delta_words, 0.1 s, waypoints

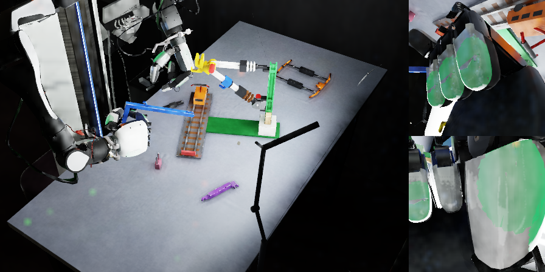R -221 885 1000, -5 -26 96, -94 -30 -13, 12, tips 34 90 71, 35 53 75, 22 75 8, 38 73 -4, 53 71 -16. L -141 919 1171, -52 26 -82, 73 63 -26, 26, tips 27 -99 79, 26 -47 80, 19 -74 16, 36 -73 4, 52 -73 -7. Camera 1044, 0 70 71, 100 0 0

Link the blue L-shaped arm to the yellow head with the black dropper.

R right 0 tipaway 0 close 12t500500500i500500500 L right 6 down 3 away 3 tipaway 1 cw 6 tipright 7 open 6t500501500i500500500
